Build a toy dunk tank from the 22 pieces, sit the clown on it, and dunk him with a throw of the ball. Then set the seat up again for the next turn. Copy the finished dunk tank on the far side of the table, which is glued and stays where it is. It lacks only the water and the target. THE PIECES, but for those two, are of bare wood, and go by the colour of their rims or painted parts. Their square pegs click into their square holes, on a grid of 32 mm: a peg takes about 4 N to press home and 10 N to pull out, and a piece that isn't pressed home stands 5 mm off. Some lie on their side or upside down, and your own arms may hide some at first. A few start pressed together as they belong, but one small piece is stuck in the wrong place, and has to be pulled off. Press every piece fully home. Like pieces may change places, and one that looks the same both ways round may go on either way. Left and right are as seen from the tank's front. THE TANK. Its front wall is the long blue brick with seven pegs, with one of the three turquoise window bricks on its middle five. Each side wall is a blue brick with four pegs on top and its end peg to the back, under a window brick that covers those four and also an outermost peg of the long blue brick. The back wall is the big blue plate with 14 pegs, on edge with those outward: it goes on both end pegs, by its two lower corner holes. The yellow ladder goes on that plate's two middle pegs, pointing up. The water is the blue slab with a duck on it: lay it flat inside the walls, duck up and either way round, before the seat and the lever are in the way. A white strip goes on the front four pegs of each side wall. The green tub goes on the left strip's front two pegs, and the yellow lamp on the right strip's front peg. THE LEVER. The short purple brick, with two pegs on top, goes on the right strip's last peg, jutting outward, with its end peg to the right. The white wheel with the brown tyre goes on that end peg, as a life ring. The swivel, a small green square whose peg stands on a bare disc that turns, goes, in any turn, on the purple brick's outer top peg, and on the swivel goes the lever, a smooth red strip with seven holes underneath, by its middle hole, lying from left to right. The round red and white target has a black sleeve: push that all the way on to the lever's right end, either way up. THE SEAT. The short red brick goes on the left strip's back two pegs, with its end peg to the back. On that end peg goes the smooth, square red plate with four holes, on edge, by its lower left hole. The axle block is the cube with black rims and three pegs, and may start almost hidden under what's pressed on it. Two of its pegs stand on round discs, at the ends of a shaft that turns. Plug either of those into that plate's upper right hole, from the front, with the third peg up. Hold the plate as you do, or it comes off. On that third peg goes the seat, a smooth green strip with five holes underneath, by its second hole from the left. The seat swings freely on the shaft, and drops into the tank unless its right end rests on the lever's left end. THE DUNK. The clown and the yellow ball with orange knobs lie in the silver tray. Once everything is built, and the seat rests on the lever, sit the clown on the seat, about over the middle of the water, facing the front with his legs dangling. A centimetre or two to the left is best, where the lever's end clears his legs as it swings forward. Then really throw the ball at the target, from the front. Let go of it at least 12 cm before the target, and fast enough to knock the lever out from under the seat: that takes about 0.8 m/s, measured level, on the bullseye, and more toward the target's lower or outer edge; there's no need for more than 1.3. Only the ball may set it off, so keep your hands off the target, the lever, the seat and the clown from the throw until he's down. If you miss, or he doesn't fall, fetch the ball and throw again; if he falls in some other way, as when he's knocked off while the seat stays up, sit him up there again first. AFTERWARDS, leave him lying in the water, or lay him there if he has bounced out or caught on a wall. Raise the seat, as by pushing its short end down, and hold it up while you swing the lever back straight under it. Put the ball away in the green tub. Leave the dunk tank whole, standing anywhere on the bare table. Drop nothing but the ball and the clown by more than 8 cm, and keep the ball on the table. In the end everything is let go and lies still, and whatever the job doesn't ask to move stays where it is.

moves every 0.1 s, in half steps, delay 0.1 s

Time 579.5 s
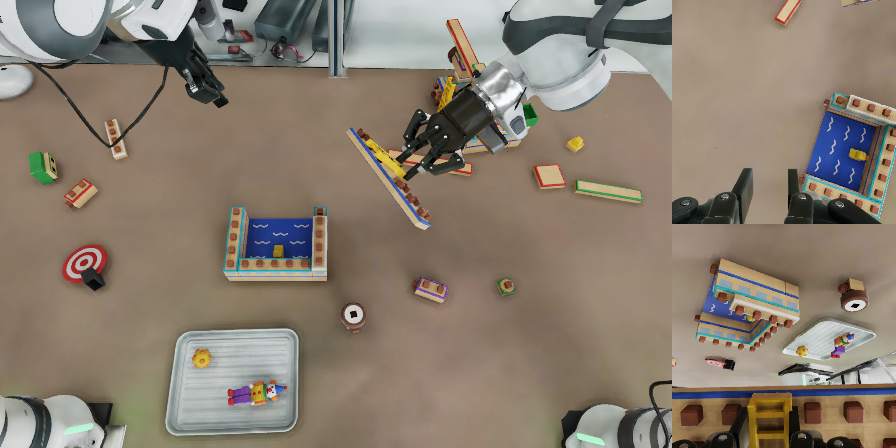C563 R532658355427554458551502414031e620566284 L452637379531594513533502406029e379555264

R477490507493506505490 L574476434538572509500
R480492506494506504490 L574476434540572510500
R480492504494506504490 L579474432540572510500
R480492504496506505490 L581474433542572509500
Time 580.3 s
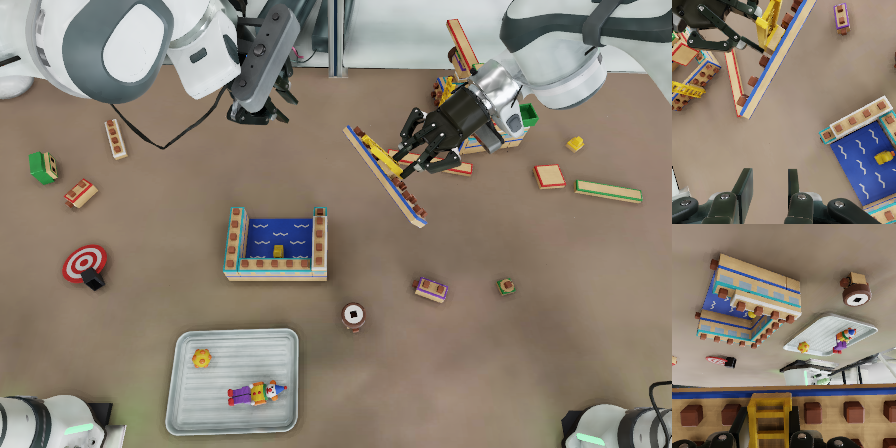C563 R530657356426553457550501414031e620566285 L486625360540590518453537420029e382555256

R480492504496506505490 L604458437543560512500
R483496503496504503490 L602462445539554512500
R488500501 L585482466529540509500
R492502503 L576502481522530506500
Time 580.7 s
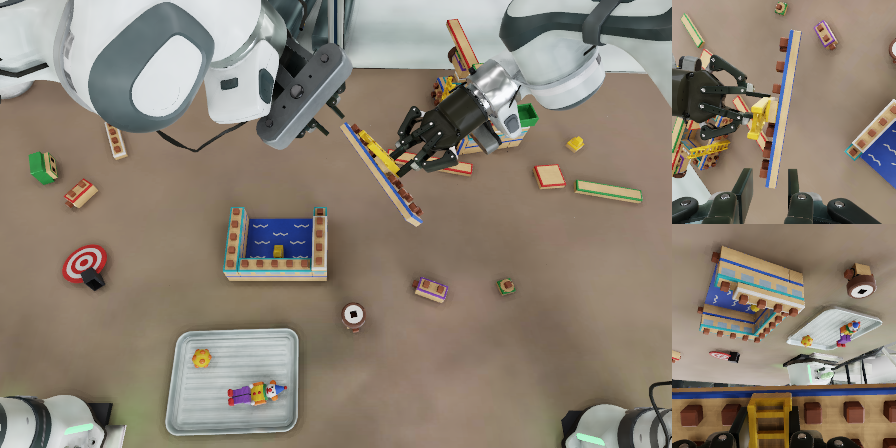C563 R528656356425550458549500413031e620566285 L503618348543588522430547446029e384555255

R496502505 L555522502513518504500
R497500505 L538536514510512503500
R497500505 L523532516508506502500
R497500505 L516522512506504501500
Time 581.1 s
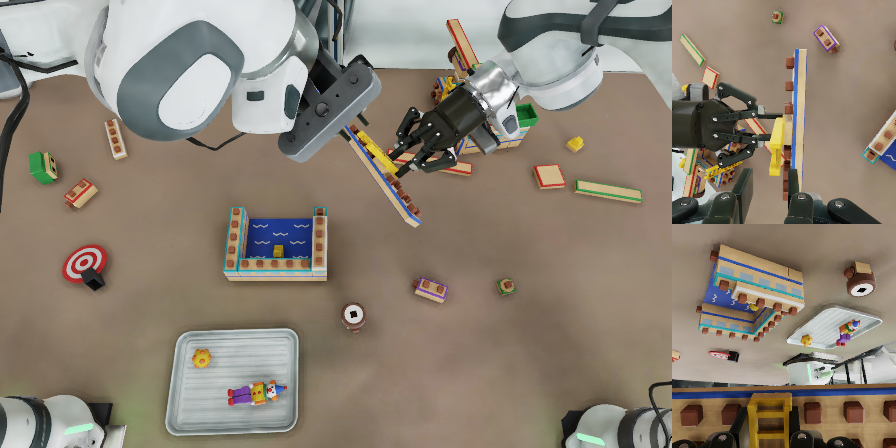C563 R528656356425550458549500413031e620566286 L510619347544587522425549455029e385556259

R497500505 L511512505505502503500
R498502504 L508506502507502503500
R498502504 L507504499507502503500
R498502504 L505506498507502503500
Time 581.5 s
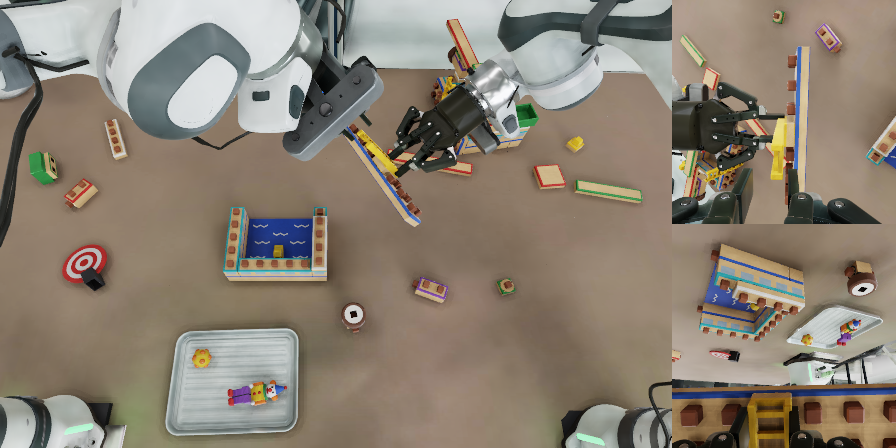C563 R528656356424550458549500413031e619566286 L511620348544587522425549456029e386556261

L503508499507502503500
L503508499507502503500
L503508499507502503500
L503508499507502503500
L503508499507502503500
L503508499
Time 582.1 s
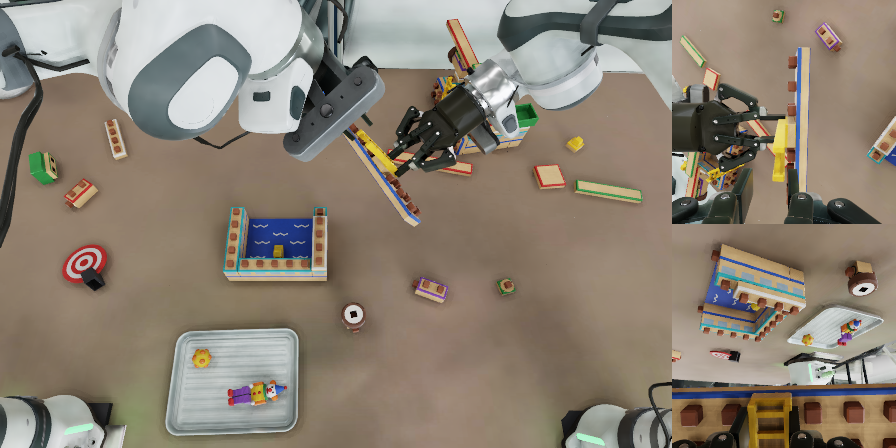C563 R527656356424550458549500413031e619567286 L511620348544587522425549456029e386556261

L502508501
L500508500
L497508501
L497508501
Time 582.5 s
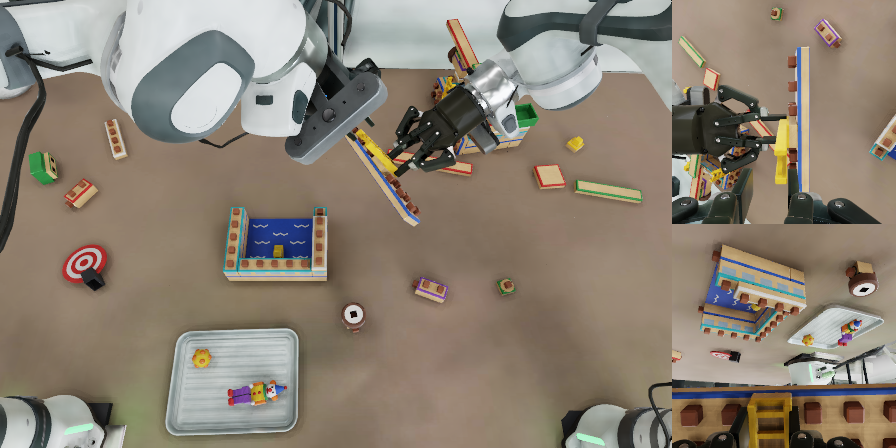C563 R527656356424550458548500413031e619567286 L512620348544587523423549459029e386556262

L498506499
L498506499
L496506498
L496506498
L496504498
L496506498
L496506498
L496504498
L496504498
L505524503
L513542506
L522560509
L526568510
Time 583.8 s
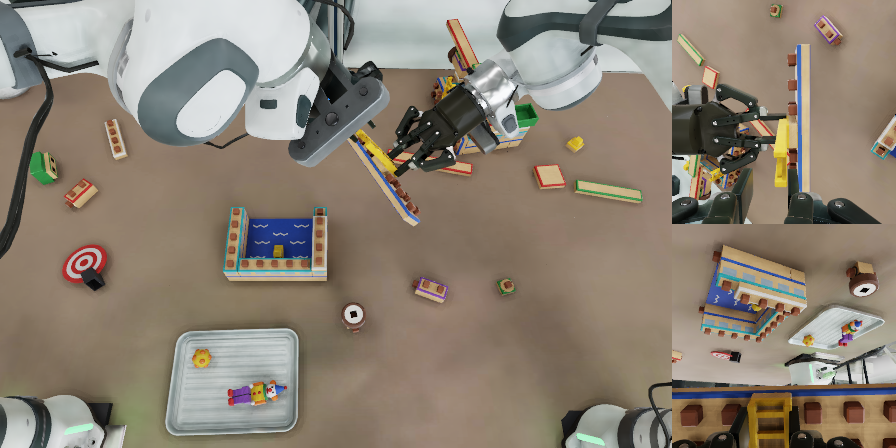C563 R527656356424550458548500412031e619567286 L513622349543587524423549459029e387557263

L524564509
L520554510
L515540510
L510528507
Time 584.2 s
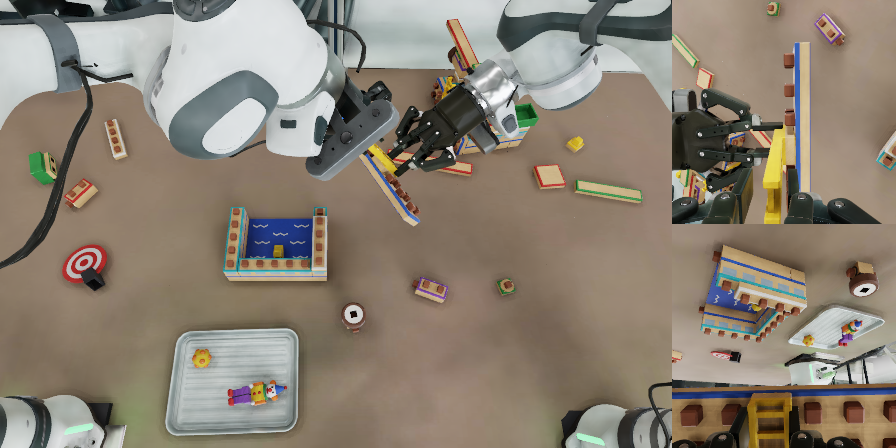C563 R527656356424550458548500412031e619567286 L517632350543587523423549459029e388559270

L507520508
L503512508
L502512510
L504512511
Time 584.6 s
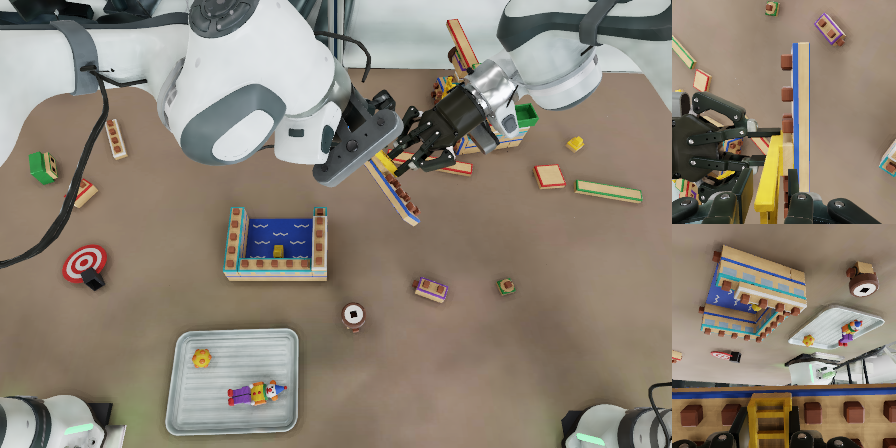C563 R527656356424550458548500412031e619567286 L519636350543587523423549459029e389560273

L506514512
L506512512
L504508511
L502502510
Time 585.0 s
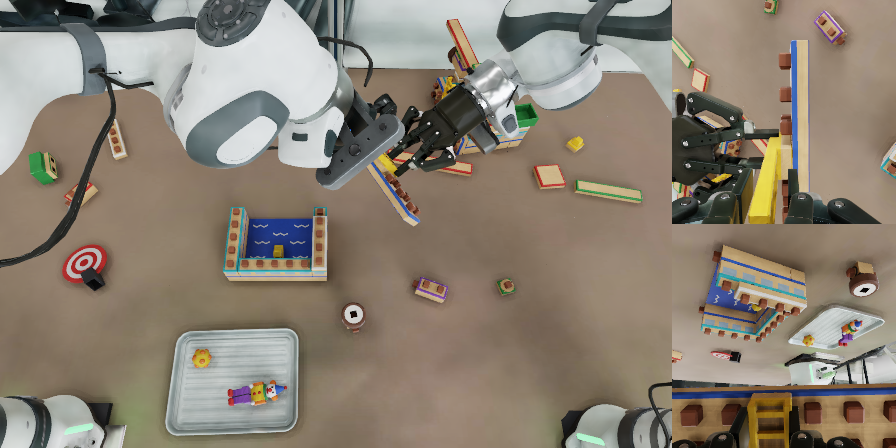C563 R527656356424550458548500412031e619567286 L519638350543587523423549459029e390561274

L500498509
L500494509
L499494506
L499496506
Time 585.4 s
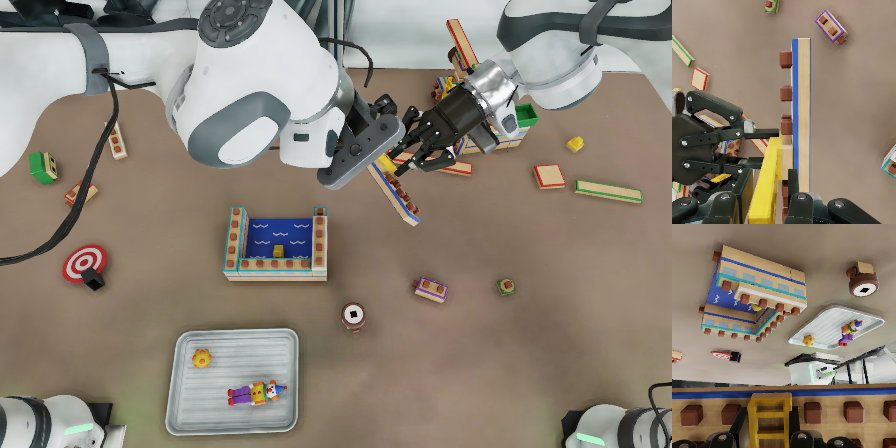C563 R527656356424550458548500412031e619567286 L520638351543587524423549459029e390561275

L499498506
L497498505
L498498504
L500498504
L500498504
L498498504
L497498505
L497498505
L497498505
L497498505498498499472
L497498505498498499472
L498498504498498499472
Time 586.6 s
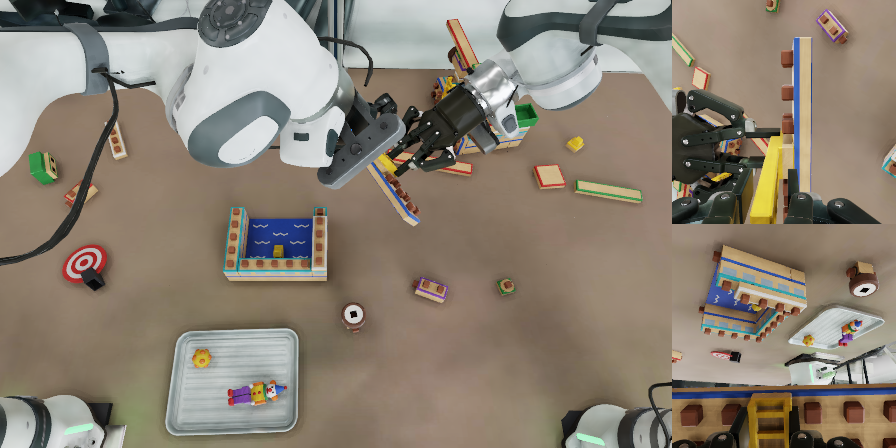C563 R527656356424550458548500412031e619567286 L519638351543587524424550459021e390561275

L499498502498498499486
L499498502498498499491
L499500502498498499491
L499500502498498499491
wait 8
R501500498500500500522
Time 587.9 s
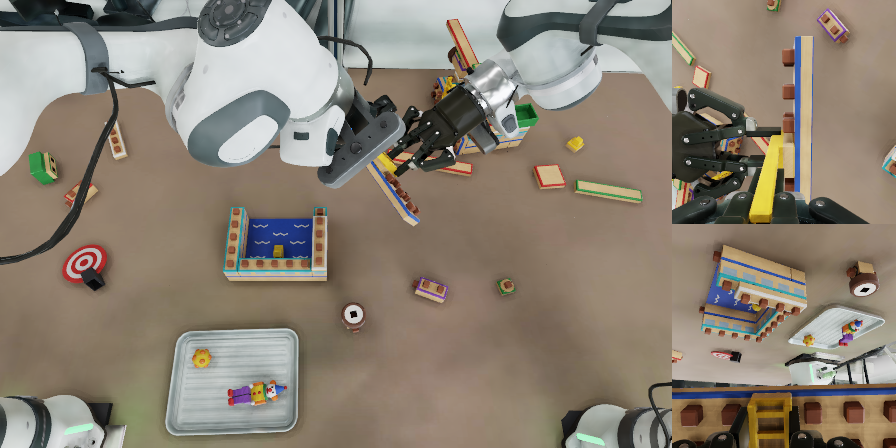C563 R527656357424550458548500412031e619567286 L519638351543587524424550458010e390561275

R501500498500500500522
R501500498500500500522
R501500498500500500515
L505494494
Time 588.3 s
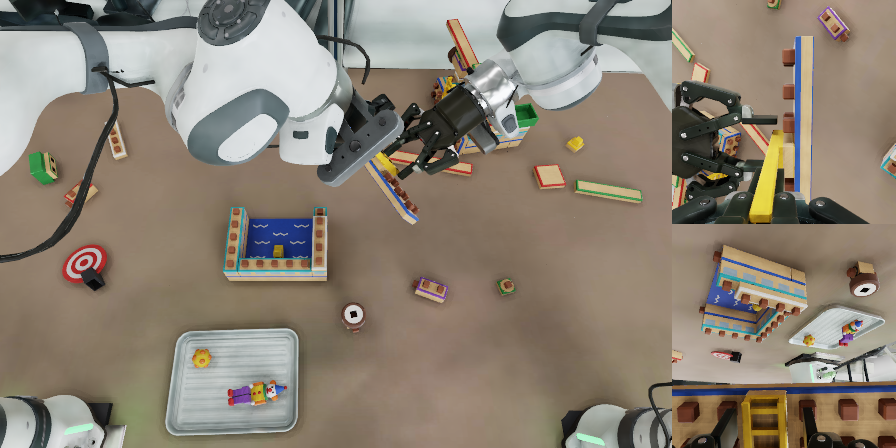C563 R527656357424550458548500412052e619567286 L519639352543587524424549457010e390561275

L506492492
L505492494
L503494493
L503494495
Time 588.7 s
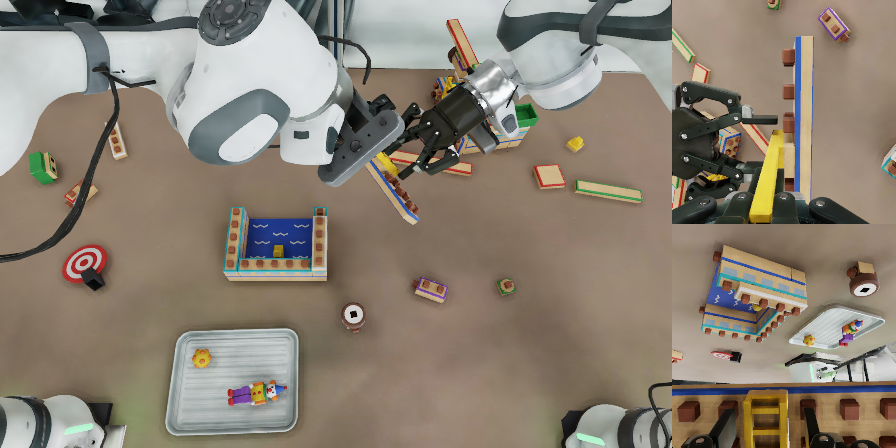C563 R527656357424550458548500412053e619567286 L519638352543587524425550457010e390561275

L503494495
L503494495
L503494495
L503494495
L501496494
R522488510 L500496496
R541474520 L499498497
R569454536
R593434547
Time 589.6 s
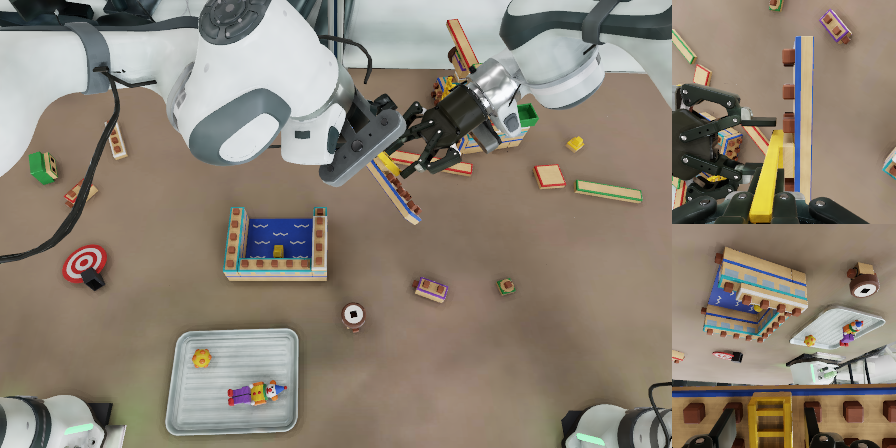C563 R528656357424550459548500412053e620567286 L520638352544587524425550457010e390561275

R587424544
R577422535500496496500
R549436517501494494500
R529448505500492491500
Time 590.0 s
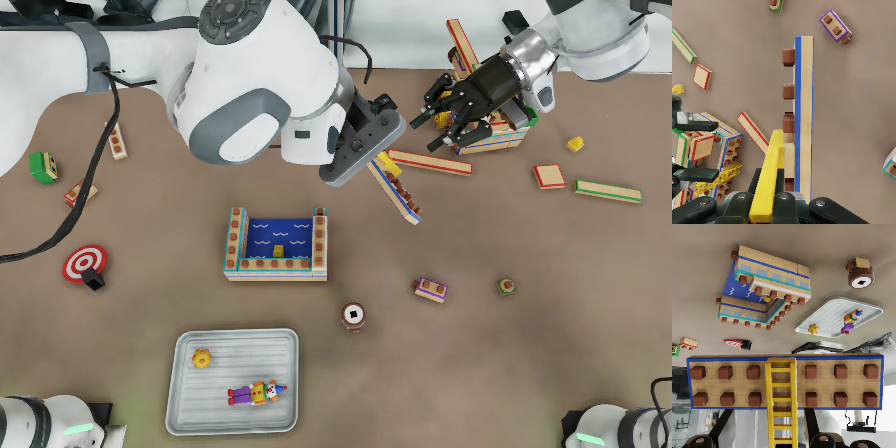C563 R540644365421547460546501411053e624565285 L520638352544587524425550457010e390561275

R517472497500492491500
R516490494500494491500
R518502495502494492500 L480516510496496503491
R518506495502494492500 L463534522491490505490
